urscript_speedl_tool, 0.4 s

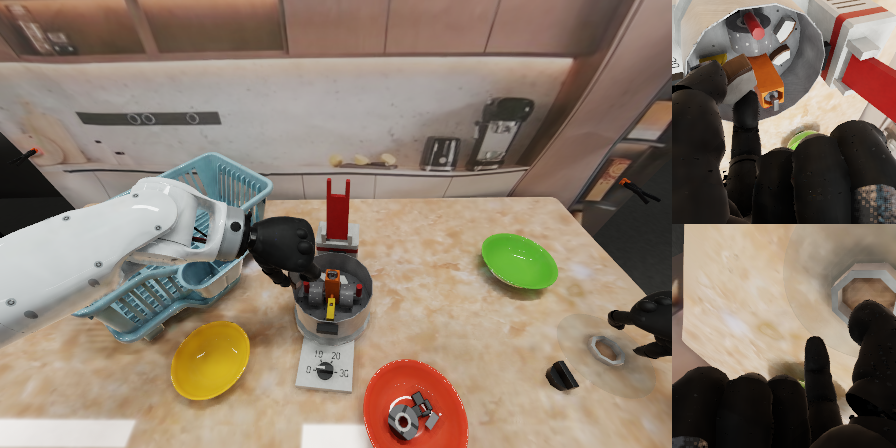R 574 551 226, 0 100 0, 8 0 -100, 36, tips -9 -131 187, -9 -169 186, -10 -141 106, 3 -138 95, 18 -131 88. L -73 428 280, 4 98 -21, 87 7 48, 16, tips 0 140 179, 0 167 175, -14 141 92, 4 140 85, 17 139 82. Camera 615, 0 71 70, 100 0 0

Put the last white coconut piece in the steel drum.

speedl(in_tool([0.000, 0.000, 0.000, 0.00, 0.00, 0.00]), a=5) # right
rq_move(152) # right
set_thumb([0.000, 0.000, 0.000]) # right
set_index([0.000, 0.000, 0.000]) # right
set_middle([0.000, 0.000, 0.000]) # right
set_ring([0.000, 0.000, 0.000]) # right
set_little([0.000, 0.000, 0.000]) # right
speedl(in_tool([0.036, 0.110, -0.013, 0.02, -0.06, 0.01]), a=5) # left
rq_move(255) # left
set_thumb([0.000, 0.000, 0.000]) # left
set_index([0.000, 0.000, 0.000]) # left
set_middle([0.000, 0.000, 0.000]) # left
set_ring([0.000, 0.000, 0.000]) # left
set_little([0.000, 0.000, 0.000]) # left
